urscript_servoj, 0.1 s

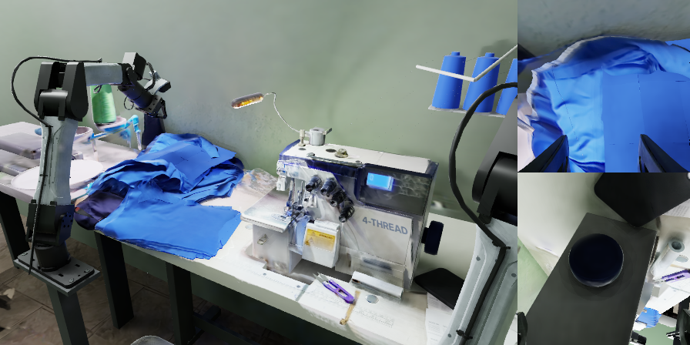R joints -22 103 94 -76 -40 63, 364 -429 190, 30 57 -76, -93 0 -36, 97. L joints 20 115 109 -35 8 22, 535 576 231, 75 13 -65, 0 -98 -20, 45. Camera -352 -362 531, 79 47 -39, 52 -86 0
servoj([-0.3792, 1.7971, 1.6390, -1.3262, -0.7008, 1.1029]) # right
rq_move(3) # right
servoj([0.3576, 2.0067, 1.9019, -0.6118, 0.1420, 0.3898]) # left
rq_move(139) # left

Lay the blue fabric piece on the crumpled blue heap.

rq_move(0) # right
servoj([0.3636, 1.9874, 1.9165, -0.6037, 0.1612, 0.3896]) # left
